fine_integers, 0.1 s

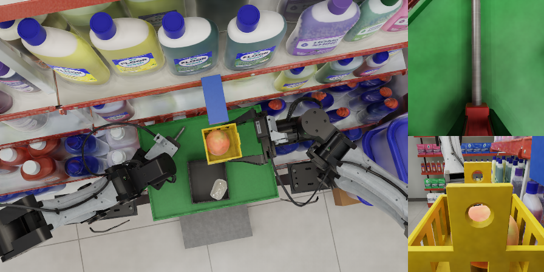R 95 -48 246, -6 100 0, 100 6 -1, 74. L 99 127 -6, 33 -31 -89, -69 -72 0, 16. Camera -4 23 1370, 11 -1 -99, -13 -99 0
9455,-4814,24631,-11662,-12325,-11599,7381,9893,12675,-574,26895,-10842,6481,1551

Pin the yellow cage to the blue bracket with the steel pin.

9466,-4803,24636,-11659,-12326,-11602,3287,9893,12675,-574,26895,-10842,6481,0
